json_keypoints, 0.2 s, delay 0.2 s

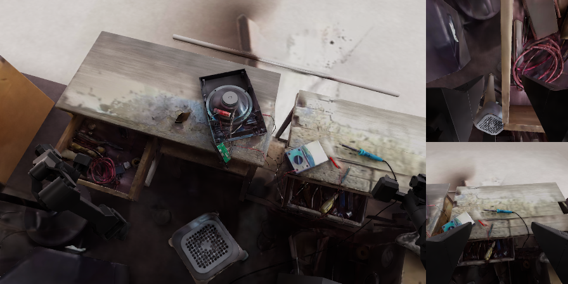R 354 -403 300, 79 0 -62, -1 -100 -1, 86. L 116 630 -18, 0 -2 -100, 100 -1 0, 54. Camera -11 41 1062, 39 12 -91, 31 -95 0
{"right": {"points": [259.3, -403.0, 373.9, 354.6, -350.4, 300.7, 353.1, -456.3, 299.4]}, "left": {"points": [116.6, 632.9, 102.4, 153.4, 630.0, -17.6, 79.3, 630.9, -17.5]}}

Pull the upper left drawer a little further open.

{"right": {"points": [259.3, -403.0, 374.0, 354.5, -350.2, 300.8, 353.2, -456.2, 299.5]}, "left": {"points": [112.4, 633.4, 95.4, 149.8, 631.3, -24.6, 74.6, 630.3, -24.5]}}
